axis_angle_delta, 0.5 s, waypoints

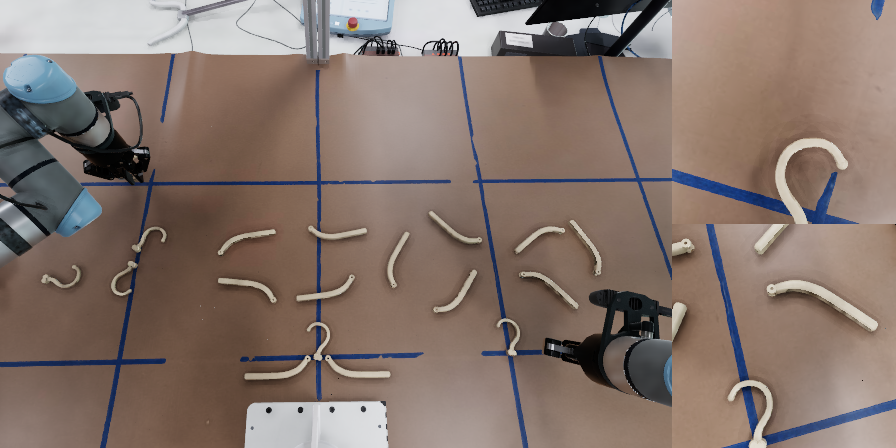R 200 -441 107, 15 -5 -99, -26 -97 1, 31. L 598 403 46, 0 1 -100, 26 -97 -1, 17. Camera 190 -22 798, 36 -3 -93, -3 -100 2

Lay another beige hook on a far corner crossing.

right position: 0.0 0.0 0.0; gripper: 3.1
left position: 0.6 -0.3 -0.4; rotation: -0.12 -0.75 -0.65 0.5; gripper: 0.0
